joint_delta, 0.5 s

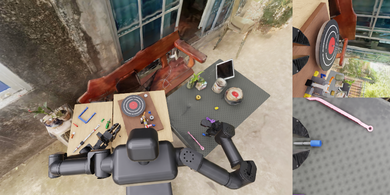R joints -103 -124 118 -122 1 28 71, 200 -542 55, 4 8 -100, 87 -49 -1, 22. L joints -18 85 -85 -117 46 -50 12, 324 201 107, 76 -64 -11, -63 -76 14, 18. Camera -93 -20 1300, 49 -3 -87, -9 -100 -2

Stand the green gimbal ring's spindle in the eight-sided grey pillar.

L622615542436508523693499
